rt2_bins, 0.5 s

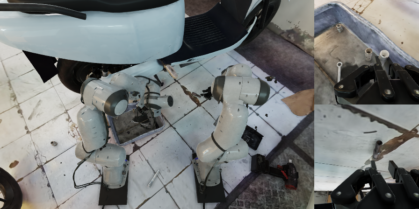R 509 -352 75, 36 61 -70, -86 51 0, 34. L 403 158 67, 26 66 -70, 93 -37 -1, 17. Camera -188 14 1208, 47 0 -88, -2 -100 -1

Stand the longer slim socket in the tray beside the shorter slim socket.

0 136 143 105 127 128 130 120 128 127 124 127 128 128 255
